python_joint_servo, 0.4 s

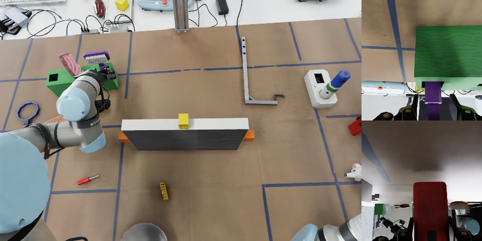R joints 38 -43 76 -58 -62 13, 490 -584 73, -12 92 -37, -99 -13 1, 43. L joints -85 -124 -114 22 91 179, 726 304 122, 79 8 -61, -10 99 0, 42. Camera 203 -18 813, 41 4 -91, -2 -100 -6
right.servo_j([0.657, -0.756, 1.319, -1.006, -1.084, 0.225])
right.gripper.move(0.043)
left.servo_j([-1.492, -2.172, -1.998, 0.391, 1.588, 3.121])
left.gripper.move(0.042)

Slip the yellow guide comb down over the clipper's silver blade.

right.servo_j([0.658, -0.769, 1.313, -0.990, -1.083, 0.225])
right.gripper.move(0.003)
left.servo_j([-1.494, -1.878, -2.317, 0.369, 1.602, 3.105])
left.gripper.move(0.030)
